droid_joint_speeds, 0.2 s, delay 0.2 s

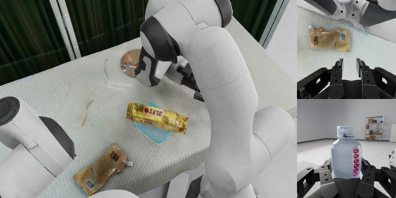R joints 12 43 -16 -120 -28 78 118, 260 -427 104, -89 -46 0, -46 89 -2, 51. L joints 21 -66 -42 -175 -47 111 136, 245 176 194, 3 -9 -100, -31 95 -9, 27. Camera -141 101 981, 49 -26 -83, -48 -88 0

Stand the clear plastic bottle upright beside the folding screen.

[0.00, -0.01, -0.01, 0.00, 0.02, 0.00, -0.02, 0.87, 0.00, 0.00, 0.00, 0.00, 0.00, 0.00, 0.00, 0.68]
